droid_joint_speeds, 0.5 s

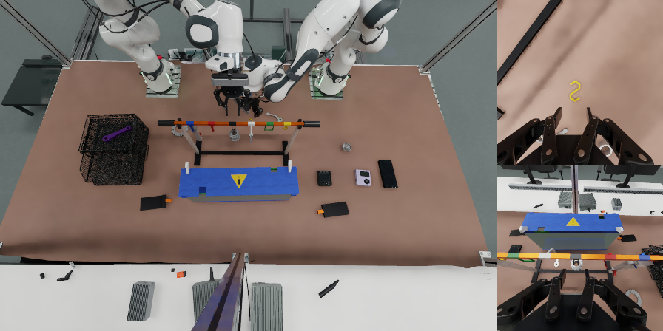R joints 11 2 49 -116 -38 129 79, 409 -39 341, 53 0 -85, 1 -100 0, 44. L joints -23 24 -40 -130 28 145 -36, 232 46 70, 1 0 -100, -77 -64 -1, 57. Camera 868 27 1050, -31 0 -95, -1 100 0

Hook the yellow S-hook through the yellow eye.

[0.00, 0.00, 0.00, 0.00, 0.00, 0.00, 0.00, 0.50, 0.00, 0.03, 0.01, 0.01, 0.03, 0.01, -0.01, 0.35]
